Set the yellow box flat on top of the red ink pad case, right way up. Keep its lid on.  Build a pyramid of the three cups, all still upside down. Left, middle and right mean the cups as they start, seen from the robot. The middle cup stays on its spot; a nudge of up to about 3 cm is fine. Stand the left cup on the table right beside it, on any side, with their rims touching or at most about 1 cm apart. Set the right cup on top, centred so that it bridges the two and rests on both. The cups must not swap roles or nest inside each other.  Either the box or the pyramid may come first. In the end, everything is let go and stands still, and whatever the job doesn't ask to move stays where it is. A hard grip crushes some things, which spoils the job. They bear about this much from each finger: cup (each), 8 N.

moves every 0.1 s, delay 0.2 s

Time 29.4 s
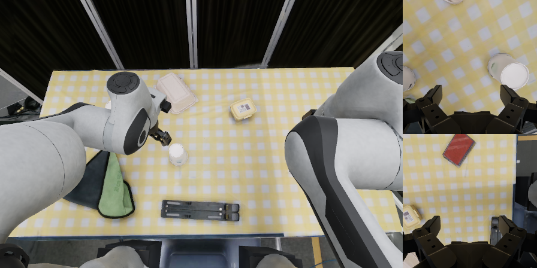C568 R566644293501600499495499400085e560560176 L464691319500600500586500448085e441554233

L523504489500506500500
L515503494500503500500
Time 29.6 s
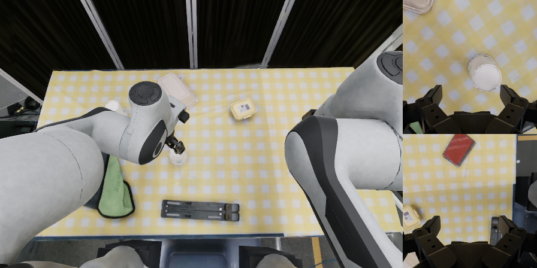C568 R566644293501600499495499400085e560560176 L476692314500600500578500438085e443554232

L506502498
L501500499
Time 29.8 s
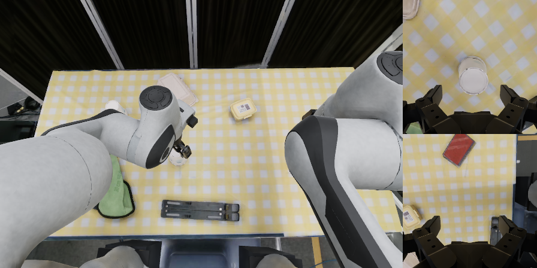C568 R566644293501600499495499400085e560560176 L479693313500600500576500435085e444554232

hold
hold
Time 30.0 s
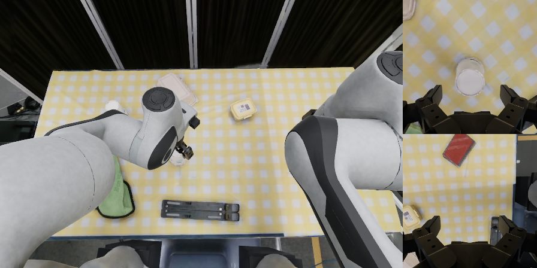C568 R566644293501600499495499400085e560560176 L480693312500600500576500435085e444554232

hold
L499505500
L499510500
L498522501
L498529501
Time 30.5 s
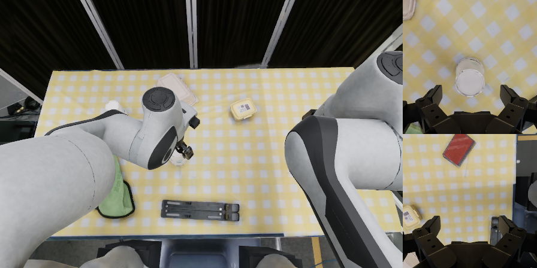C568 R566644293501600499495499400085e560560176 L480694312500600500576500435085e445554233

L499528501
L500522501
